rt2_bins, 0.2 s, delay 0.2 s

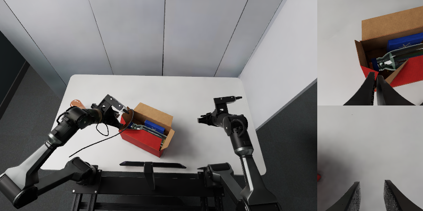R 222 -280 252, 55 6 -83, 12 -99 0, 26. L 212 154 277, 48 -33 -81, -58 -82 -1, 0. Camera -158 -40 978, 51 1 -86, 2 -100 0

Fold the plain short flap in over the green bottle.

0 121 141 120 130 122 145 255 128 128 128 128 128 128 255
